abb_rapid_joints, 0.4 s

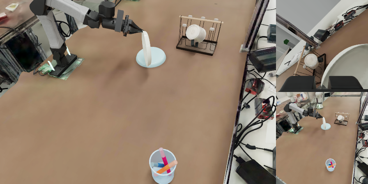R joints 17 94 62 18 -1 47, 473 182 222, 92 31 -25, 4 -70 -72, 1. Camera 880 -616 768, -34 57 -75, 90 42 -10
MoveAbsJ [17.0,93.8,61.5,18.0,-1.2,47.1], vmax, fine, tool0;
g_MoveTo 1.0;

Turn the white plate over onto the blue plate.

MoveAbsJ [19.5,112.1,59.5,56.5,-6.6,85.6], vmax, fine, tool0;
g_MoveTo 0.0;
